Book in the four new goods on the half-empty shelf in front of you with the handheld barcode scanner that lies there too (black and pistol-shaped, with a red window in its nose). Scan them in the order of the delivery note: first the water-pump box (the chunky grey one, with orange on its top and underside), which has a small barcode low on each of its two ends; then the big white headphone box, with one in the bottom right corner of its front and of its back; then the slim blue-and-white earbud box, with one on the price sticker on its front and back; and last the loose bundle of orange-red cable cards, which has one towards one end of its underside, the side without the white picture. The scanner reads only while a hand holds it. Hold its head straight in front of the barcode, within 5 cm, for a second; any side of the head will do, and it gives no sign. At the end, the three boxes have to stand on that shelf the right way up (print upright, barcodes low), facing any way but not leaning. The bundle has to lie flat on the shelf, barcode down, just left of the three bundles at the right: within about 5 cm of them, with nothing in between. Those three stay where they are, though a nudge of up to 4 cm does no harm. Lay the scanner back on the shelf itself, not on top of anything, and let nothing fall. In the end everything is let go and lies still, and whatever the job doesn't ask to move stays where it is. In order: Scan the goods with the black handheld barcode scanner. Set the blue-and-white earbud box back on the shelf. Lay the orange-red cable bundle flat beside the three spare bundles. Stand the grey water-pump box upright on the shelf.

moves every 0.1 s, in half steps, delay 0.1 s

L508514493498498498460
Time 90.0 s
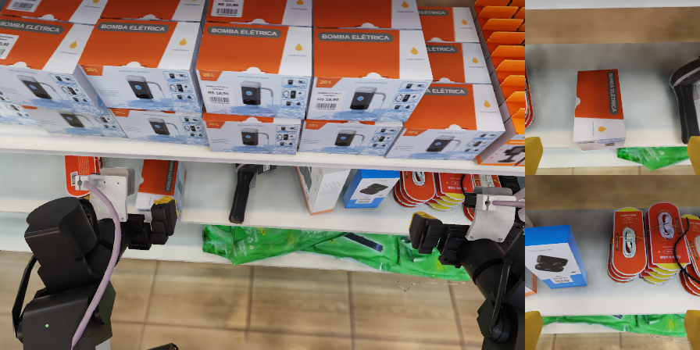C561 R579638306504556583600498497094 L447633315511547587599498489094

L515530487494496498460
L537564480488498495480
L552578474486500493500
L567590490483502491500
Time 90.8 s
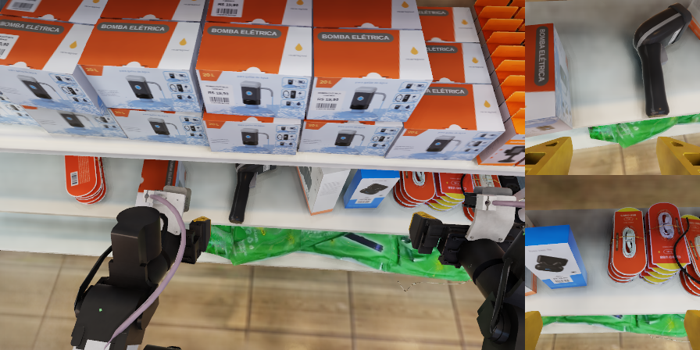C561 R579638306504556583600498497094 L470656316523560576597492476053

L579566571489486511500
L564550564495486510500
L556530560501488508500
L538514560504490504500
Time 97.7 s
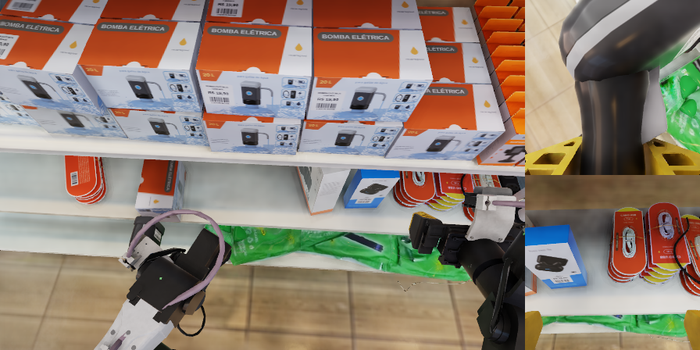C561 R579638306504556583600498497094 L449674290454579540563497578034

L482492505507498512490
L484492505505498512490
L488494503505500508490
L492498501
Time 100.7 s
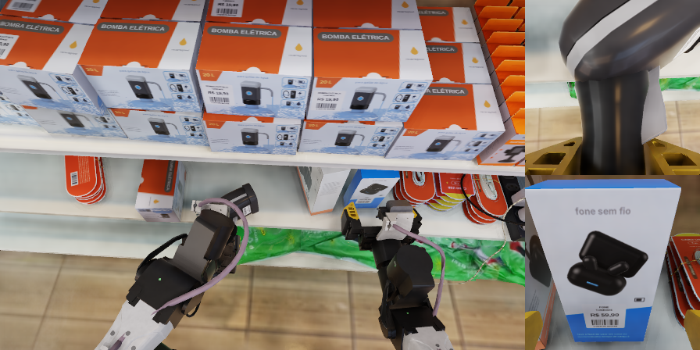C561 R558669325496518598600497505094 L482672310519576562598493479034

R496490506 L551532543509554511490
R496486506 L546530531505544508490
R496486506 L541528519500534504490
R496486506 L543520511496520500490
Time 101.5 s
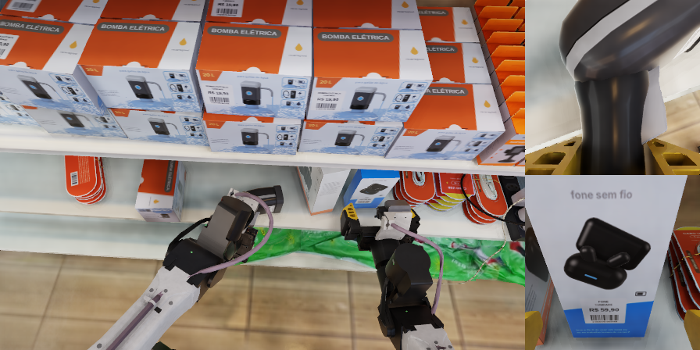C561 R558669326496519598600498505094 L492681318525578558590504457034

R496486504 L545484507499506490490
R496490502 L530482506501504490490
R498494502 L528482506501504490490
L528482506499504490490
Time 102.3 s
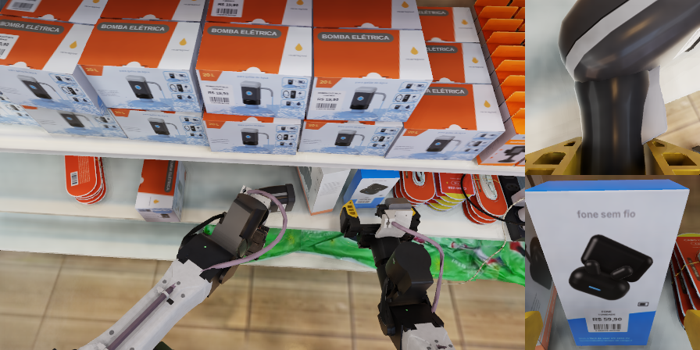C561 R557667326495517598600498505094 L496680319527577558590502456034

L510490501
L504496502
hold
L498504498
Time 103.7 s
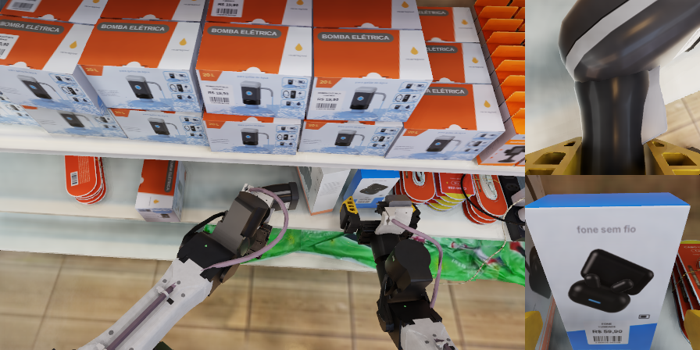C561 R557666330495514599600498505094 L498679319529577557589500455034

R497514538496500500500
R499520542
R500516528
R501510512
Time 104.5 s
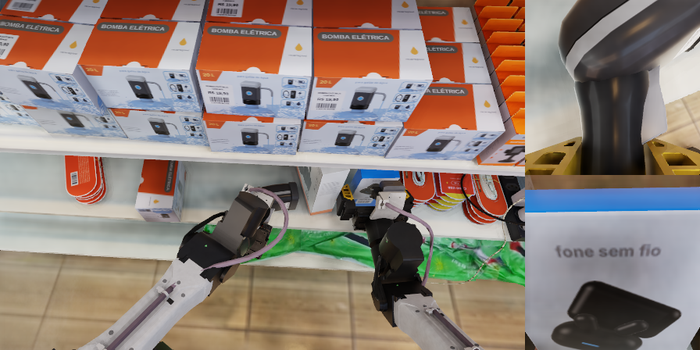C561 R556668336495515599600498505094 L498679319529577557589500455034

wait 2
R500502500498498500460
R500502500498498500460
R498502500498498500460
R498502498498498500460
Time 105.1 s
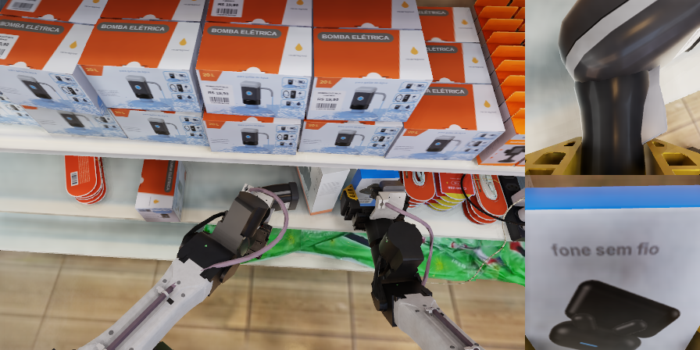C561 R556668336495515599600498505076 L498679319529577557589500455034

R498500498500498500460
hold
R499502490496500500490
R501502482492500499490
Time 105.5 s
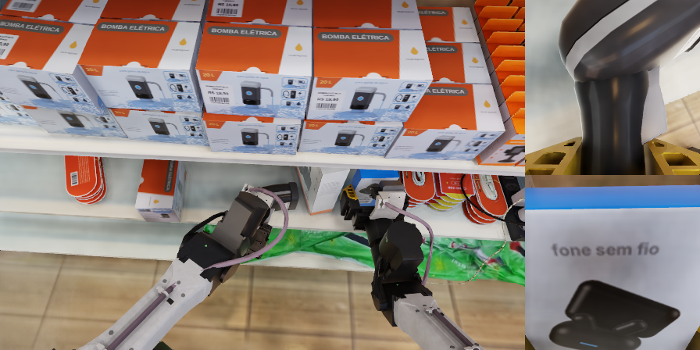C561 R556668336495516599600498506075 L498679319529577557589500455034

R487490461494490496490 L495496492502522500490
R474480444498478496490 L489492487502542500490
R453470423506458496490 L468478478510568501490
R436468404514444493490 L450468471520586501490
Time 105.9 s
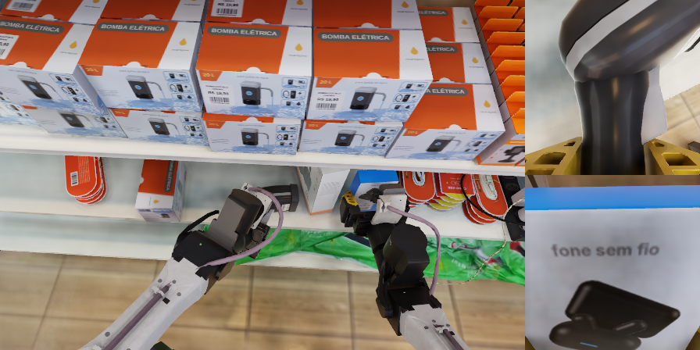C561 R553665329486520597599499515075 L495678319536577554583500444034

R409466396520428499490 L436456470536594500490
R387464393524418504490 L436450470546598499490
R371468398523410511490 L444446472554588500490
R363476399517406515490 L452444475560580500490
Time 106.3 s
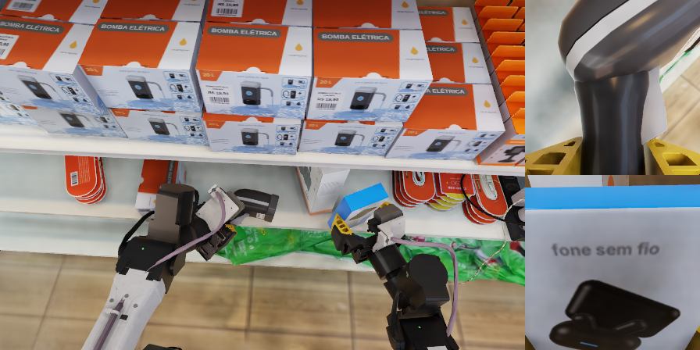C561 R540656314452506587587497549075 L478671317552569550559513420034

R370488410507410516490 L470448476558562500490
R376502416497414514490 L480456475552548501490
R401520434489430511490 L508472473536528498490
R420522445486444507490 L522490474520512495490
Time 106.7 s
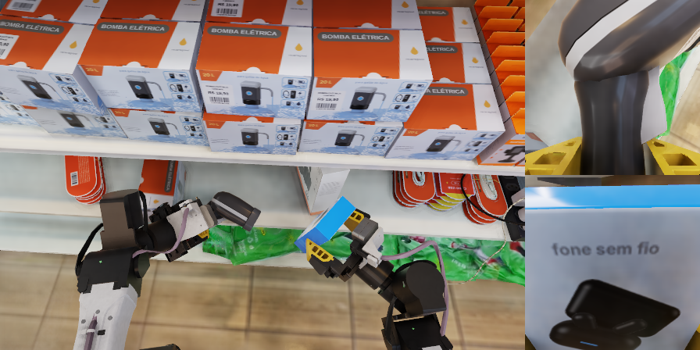C561 R522652302419497559559500581075 L470664315560558555541537416034

R449520463488464505490 L540502471507508491490
R468512476492478503490 L548510469501508490490
R483504487498490502490 L542512473497508490490
R489500491 L532512476495506492490
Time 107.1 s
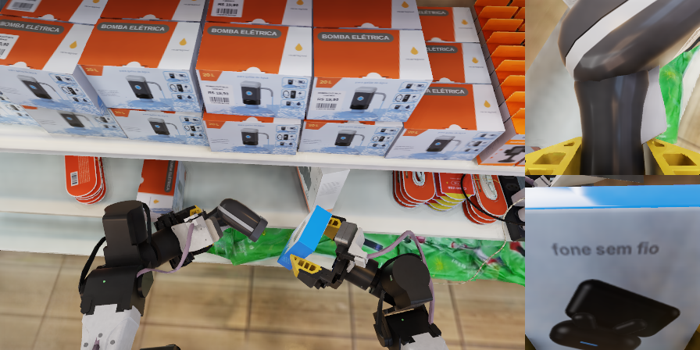C561 R516655298411499546546506588075 L476664311563555555538541417034

R494498494 L519508485496502494490
R494498494 L513506489498502494490
R494498494 L510506493498502494490
R494498494 L510506493498502494490
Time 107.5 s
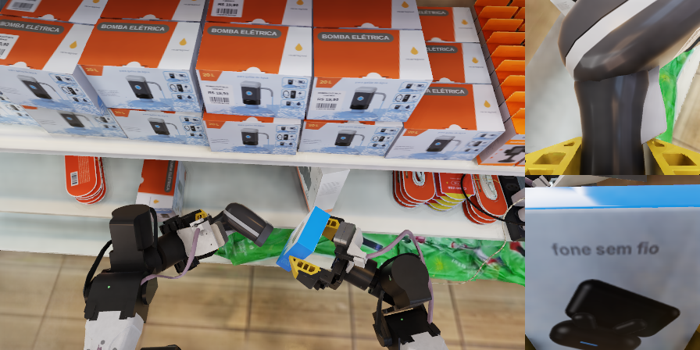C561 R516655298411498545545506589075 L477664310563555555537541417034

R498500498 L510508493498502494490
L510508493498502494490
L508504493496502494490
R500504498 L508500495
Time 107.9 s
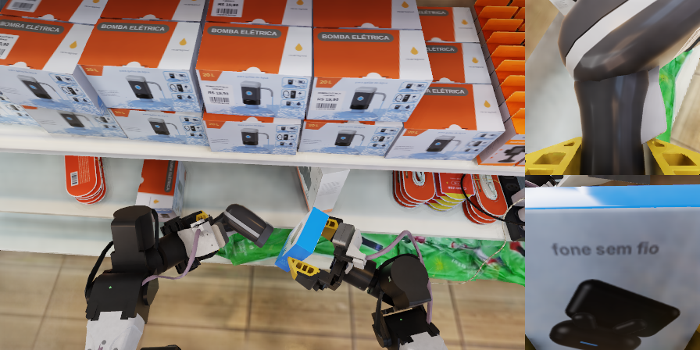C561 R515654298411497545545505589075 L477665310563555554538539416034

R500504498 L506496496
R500504500 L506498496
R502504500 L504498498
R502504500
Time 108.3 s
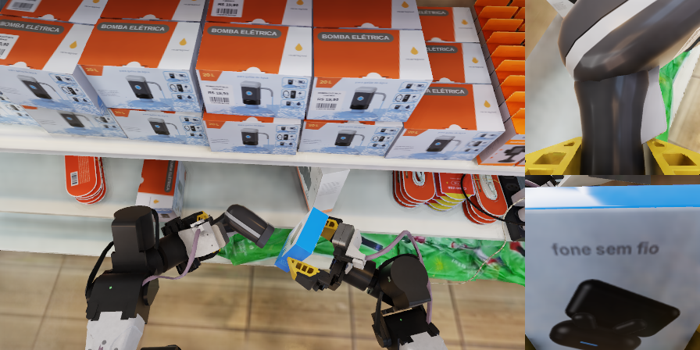C561 R515654297410497544544505589075 L478665309565554554538538416034

R502504500
R502504500
R502504500
hold
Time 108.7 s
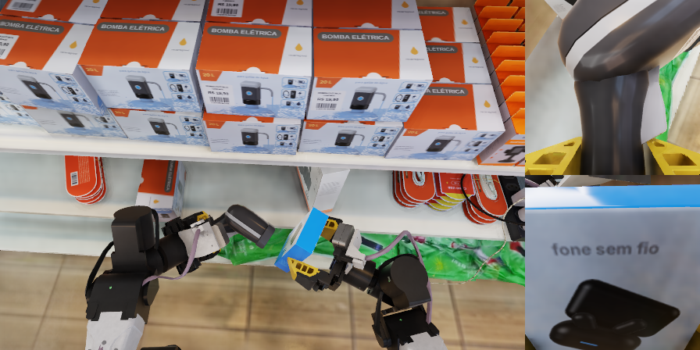C561 R515654297410498545544505589075 L478665309565554554538538416034

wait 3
L481492513508490503490
L462486527515480509490
L425470543529460516490
L391462553535444520490
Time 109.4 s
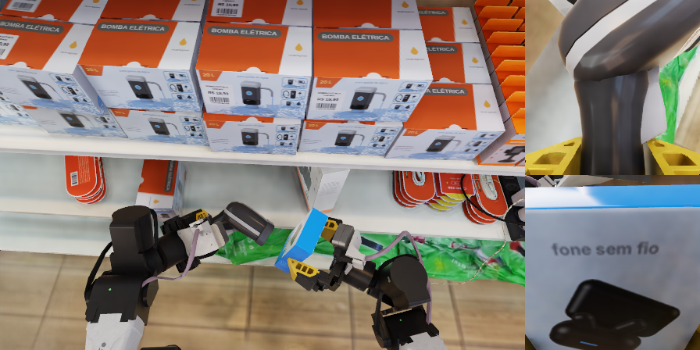C561 R515655297410498545544505589075 L475661312561550561541546421034

L371460551536436522490
L367462543532434522490
R492504525498512496490 L368468533528436522490
R483508549497522492490 L367466527528436522490
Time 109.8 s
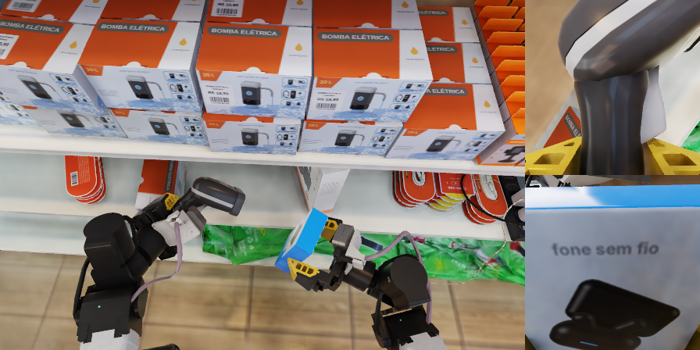C561 R515655298411498546546506589075 L458653321535539585554566448034

R460512587495538484490 L369468521526438524490
R446504620501552478490 L371468515522440527490
R435492639504562476490 L372472508518442531490
R438492646503572478490 L374472504514444535490
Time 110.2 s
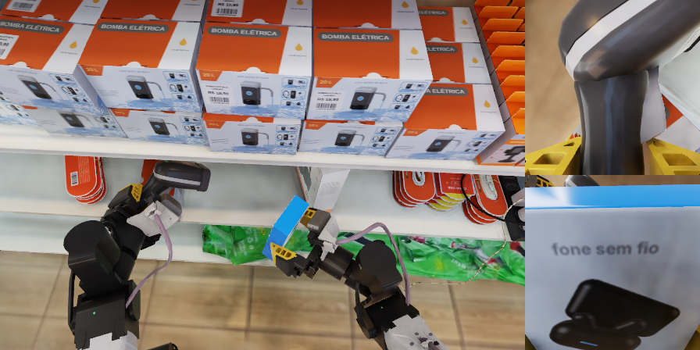C561 R504660310420510559560506580075 L441647325508527596556579474034

R454492645501574482490 L370480501505442544490
R471492640501576488490 L366486499499440550490
R490488623503566492490 L357490493486438561490
R495490603506554496490 L351488488476436566490
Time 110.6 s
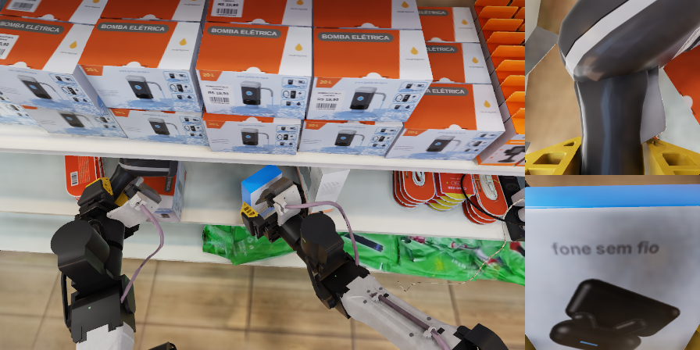C561 R495662331445518581583500556075 L425645327482523596542590486034

R497498568506534500490 L347482486465436572490
R491504543506518502490 L345458486461436577490
R487510523506508504490 L351442488457440575490
R485514515 L359442485453444571490
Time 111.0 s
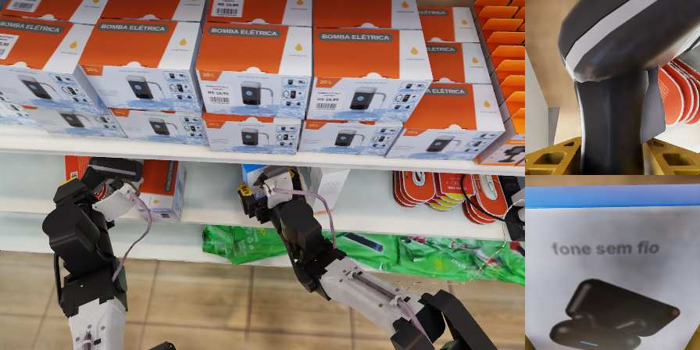C561 R496665339457517589590498544075 L405650328452533581517594472034

R484518507500500500490 L377448486456450559490
R486526503 L393452489459456549490
R488520501 L419458493476466536490
R488516501 L439464494492474525490
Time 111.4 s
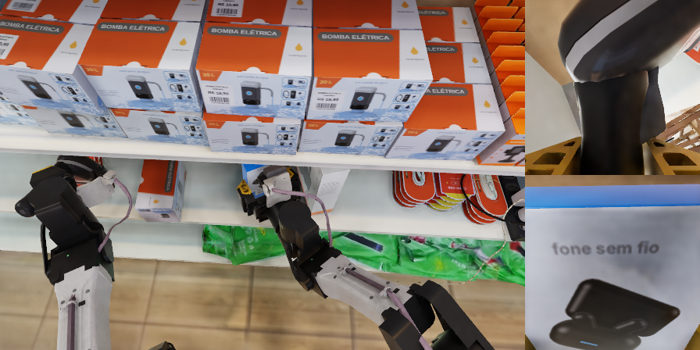C561 R496667340458516589590498543075 L391648329433536565501588453034

R488512499 L457476489497478516490
R488510499 L467480486499482512490
R488510499 L471478484501482510490
R488510499 L473474486503484510490
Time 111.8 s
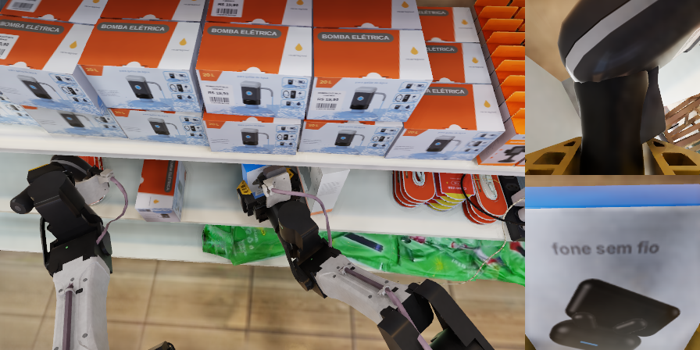C561 R496668340458516589590498543075 L389649330431535563499587450034

R490508501 L473476486503484508490
R494502500 L473476486503484508490
R494502500 L473476486505484508490
R494502500 L473476486505484508490
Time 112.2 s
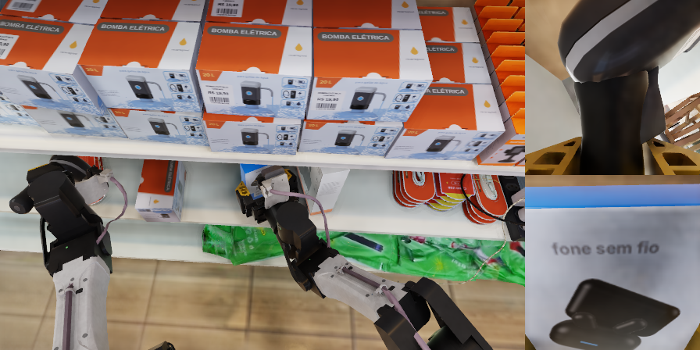C561 R495668340458516589590498543075 L389649329430535562499587450034

R496502500 L477478487502486506490
R496502502 L483482491502490506490
R496502502 L490482497502494504490
L496490498
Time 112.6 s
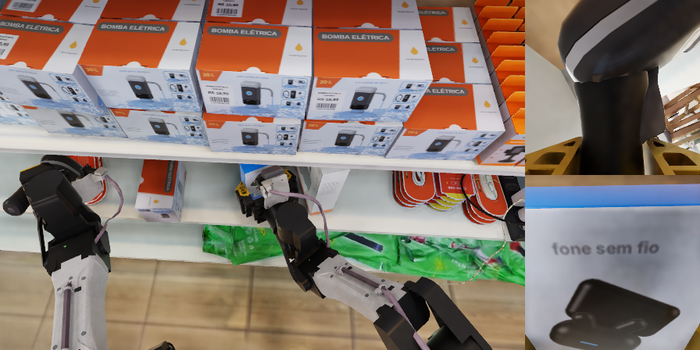C561 R495668340458516589590498543075 L386647328425532558499587451034

L498494500
hold
hold
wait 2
R500500500498500498520
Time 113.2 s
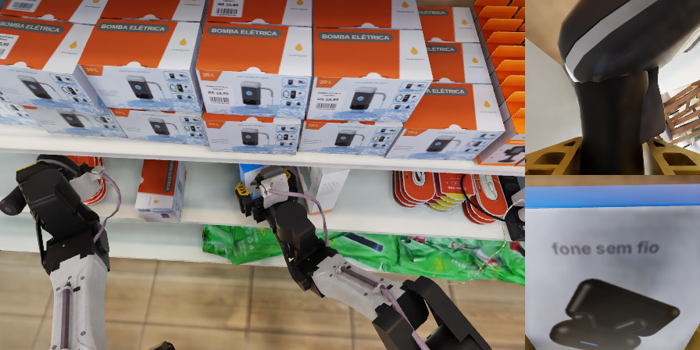C561 R494668340458516589590498543075 L386646328425532558499587451034

R500500500498500498520
R500500498500500500517
R500492500
R500492500
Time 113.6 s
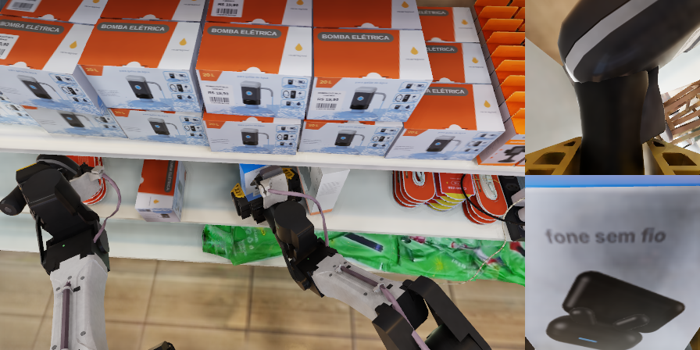C561 R494669340458518589590498543094 L386646328425532558499587451034

R502494500
R505492490 L494502504517500487490
R511492479 L488502507534500476490
R516492469 L472510508551498455490
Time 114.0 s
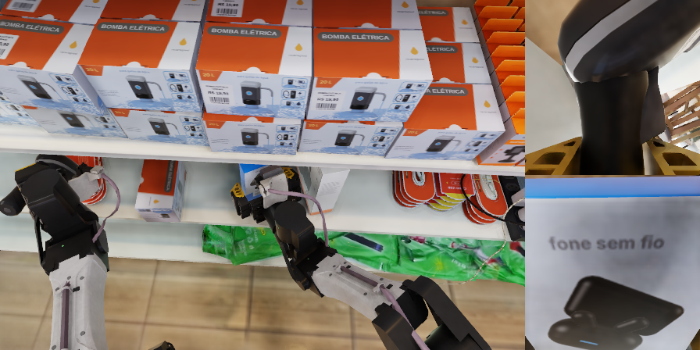C561 R494669340458517589590498543094 L384646327425532558503589455034

R521490460 L461514511564498440490
R525480456 L451524513561498428490
R529478454 L451536517555500422490
R518478437498488498500 L454548527547506417490
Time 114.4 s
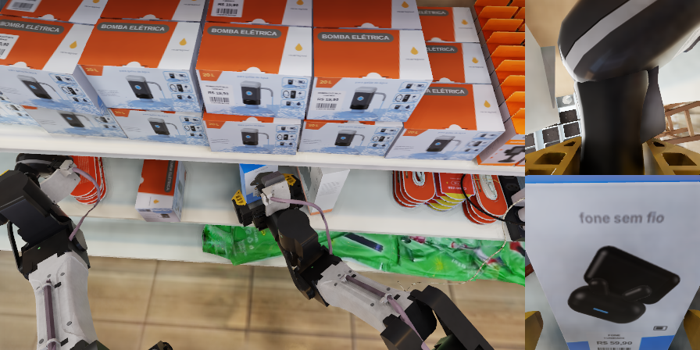C561 R496668334456517588589498545094 L374650327432538562533592480034

R507482421494474496500 L458552535540510413490
R500474404492458497500 L461550541536514411490
R493470392492446497500 L465546544536516411490
R511456395498446498500 L471538548538514411490
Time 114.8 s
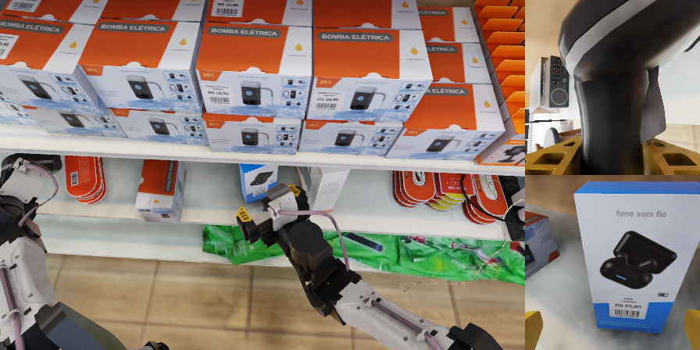C561 R497665321444524579581499558094 L363659329452556568571570492034

R530446404502450502500 L479534547538510411490
R545444427508466503500 L491530551538508409490
R550446445510478505500 L499526552538508409490
R542466465510488503500 L504522554534506412490
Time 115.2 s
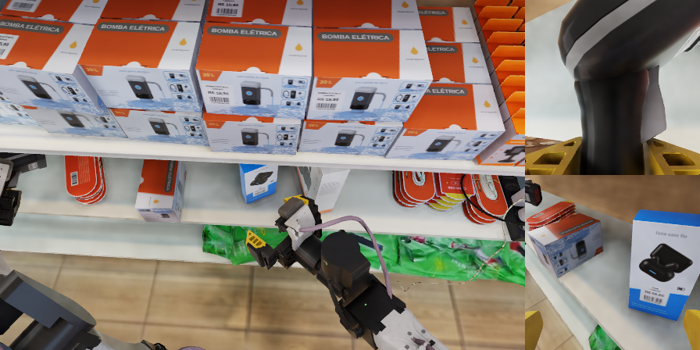C561 R502653309428519567568500573094 L356666334478561576594534500034

R535484482508496501500 L505520552532506414490
R523506490 L507520552527502420490
R518516493 L507520550523500424490
R516518495 L505522548516500439490
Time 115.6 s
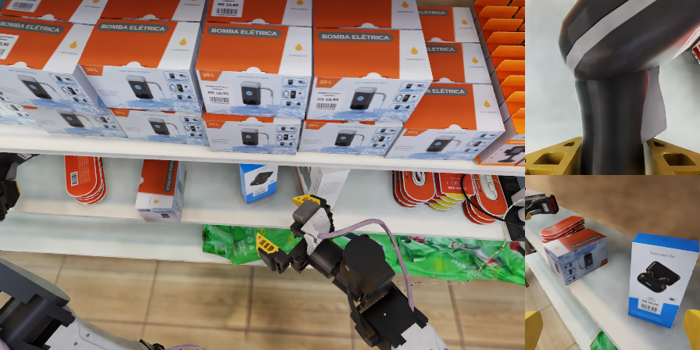C561 R504649307426515566567499575094 L352670340499558582600494505034

R516516495 L501522546511500453490
R516516497 L499522542502500472490
R516516497 L499524540495500486490
R512512497 L499526540488502505490
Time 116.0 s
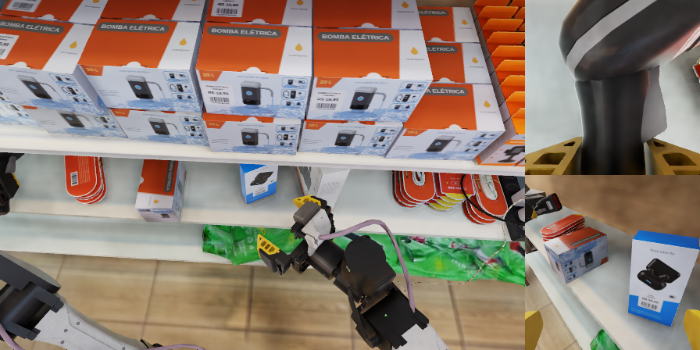C561 R505650307427516566567499574094 L348674345504557582597479509034

R508508497 L499530542481502519490
R504504500 L505532544478504526490
L507532540476506528490
L508534536483506521490
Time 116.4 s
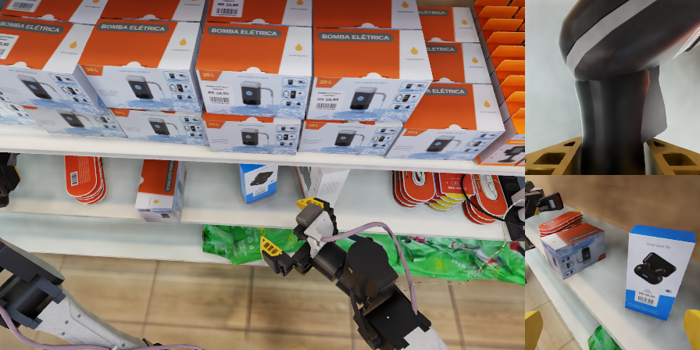C561 R506651307427516566567498574094 L346676351496565576599492512034

L508536534491506515490
L512548529494506506490
L520560523494508498490
L525558516494508494490
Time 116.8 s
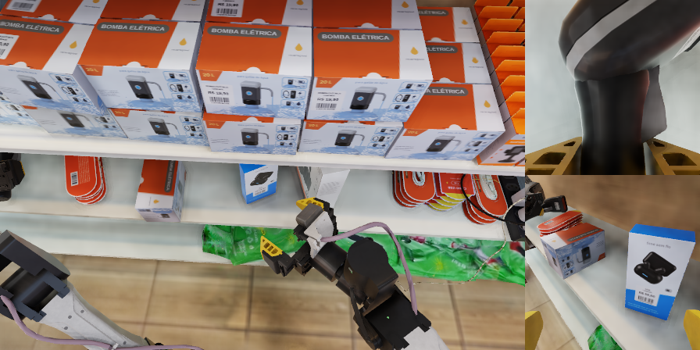C561 R506651307427517566567498574094 L345678355491566574599501512034

L525552512495508492490
L525542508495508492490
L527538508495508492490
L527538508495508492490
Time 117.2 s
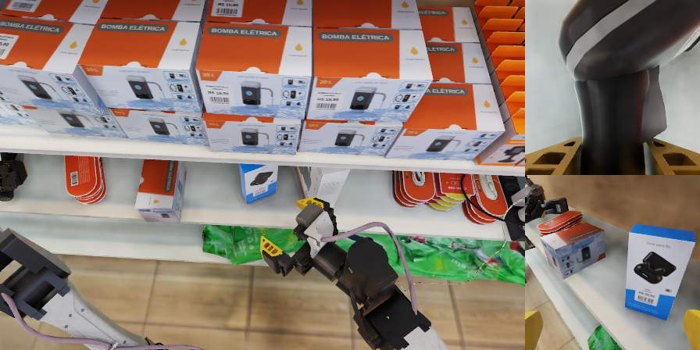C561 R506651307427517566567498574094 L345680355491567574599501512034

L527538508497508492490
L524536506497506492490
L518524505500504494490
L510506505
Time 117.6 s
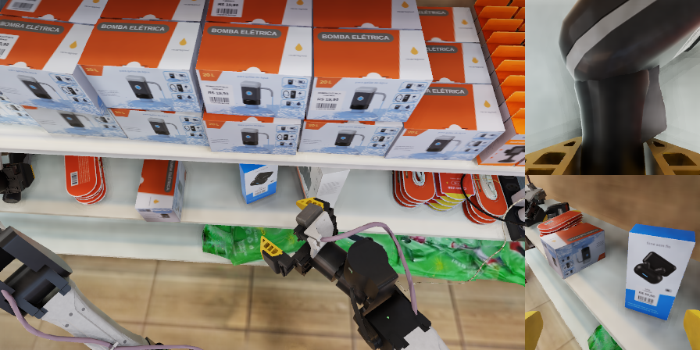C561 R506651307427517566567498574094 L347685356494568573600499510034

L506500504
L506500502
L506502500
L504500500
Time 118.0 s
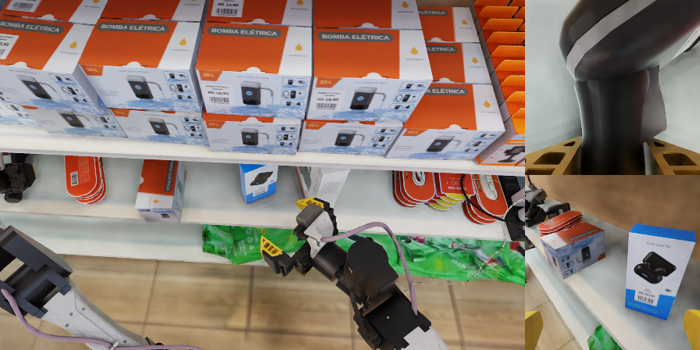C561 R506651307427517566567498574094 L347685356494568573600499509034

L504502500
hold
hold
hold
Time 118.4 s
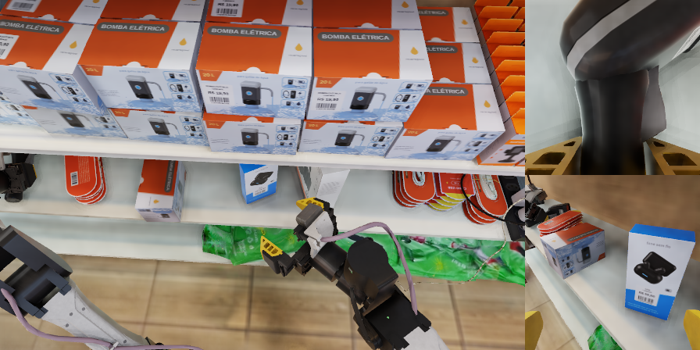C561 R506651307427517566567498574094 L348685356495568574600498509034

L502500498498500498519
L502500498498500498519
L502498500498500500516
L494498498
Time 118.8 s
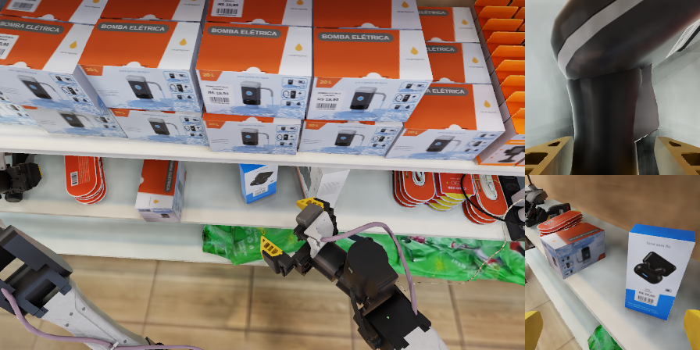C561 R506651307427517566567498574094 L349685357497568574600497507051

L490498497
L490498495
L493482480
L496468466
L501448450
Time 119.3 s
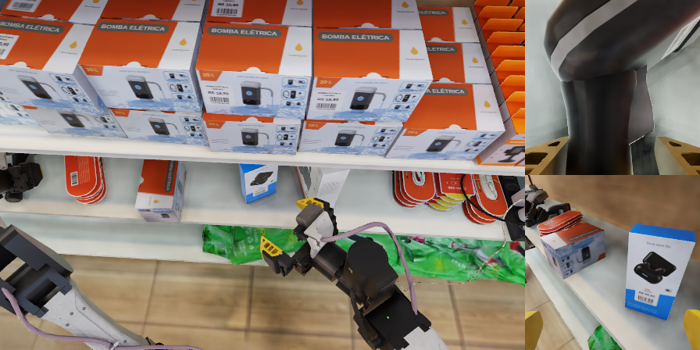C561 R506651307427517566567498574094 L350686356498569573600495507051

L500422438500500504500
L502410438508502505500
L505408448516508507500
L521424455518508503500
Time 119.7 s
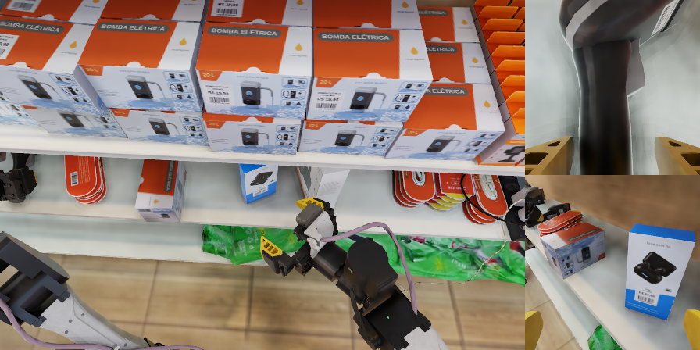C561 R506651307427517566567498574094 L351678347499569572599494508051

L531436458518506499500
L543446459516500495500
L549448459514496495500
L559448458510490495500
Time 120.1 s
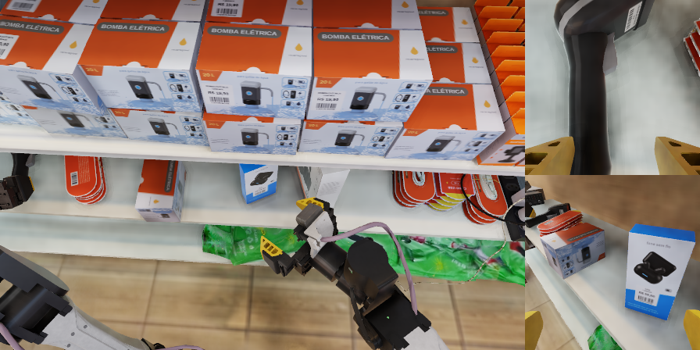C561 R506651307427517566567498574094 L358673341502565576599490506051

L567452459506484496500
L576458461504480496500
L578466463500476498500
L586474470496476500500
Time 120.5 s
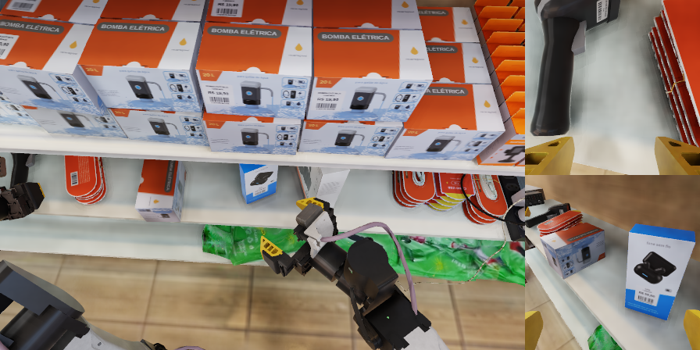C561 R506651307427517566567498574094 L370668334498564577598486514051

L588480474496476504500
L582484474495476510500
L579490477495474512500
L565490488497478516500
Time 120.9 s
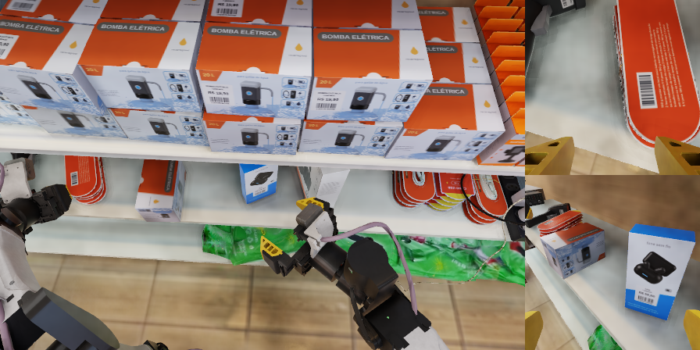C561 R506651307427517566567498574094 L387666331490565575597490521051

L556490496499482518500
L535506508499488514500
L521522519497492508500
L505522512496494504500
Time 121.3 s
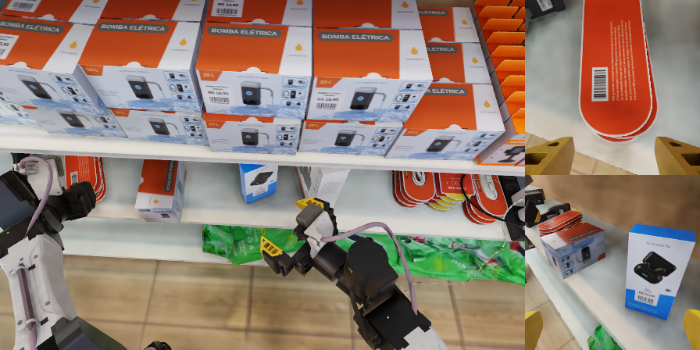C561 R506651307427517566567498574094 L397666334484564575597497524051

L496518502496494502500
L492516497496494502500
L492516497496494502500
L492514499498494502500
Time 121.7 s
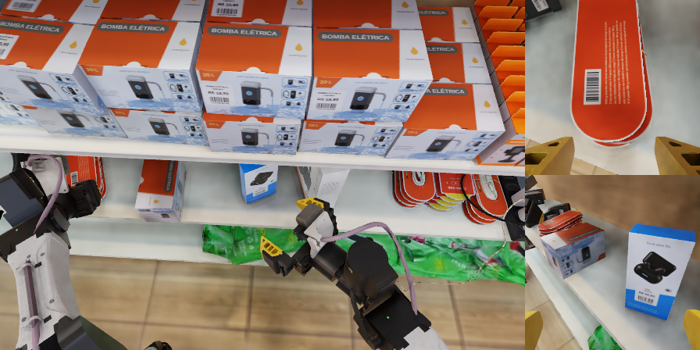C561 R506651307427517566567498574094 L397666334483564575597497524051

L494512498
L496512498
L498508498
L498504500
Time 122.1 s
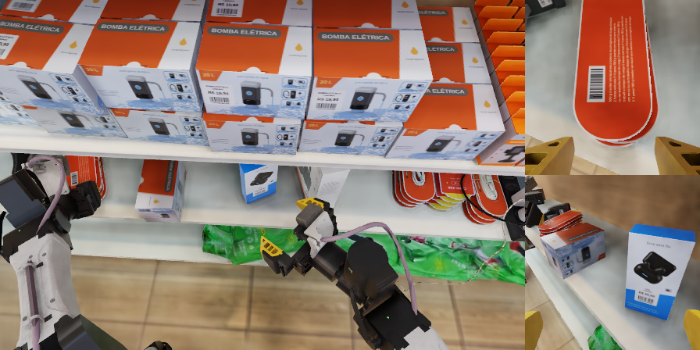C561 R506651307427517566567498574094 L396668334481564574596498526051

hold
hold
hold
L500500500500502500540
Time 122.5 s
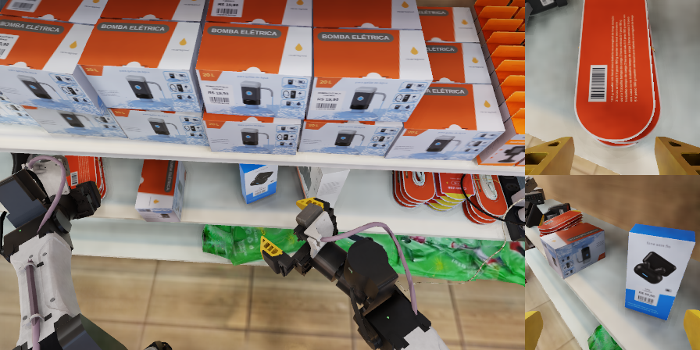C561 R506651307427517566567498574094 L396668334480564574596498527051

L500500500500502500540
L500500500500502500522
hold
hold
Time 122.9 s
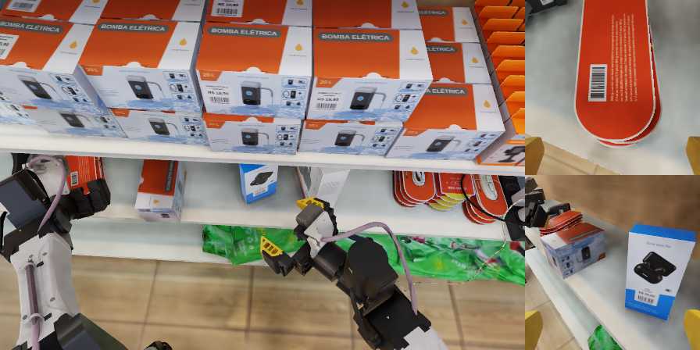C561 R506651307427517566567498574094 L396668334481565574596498527093

hold
hold
hold
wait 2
L499504514502498500500
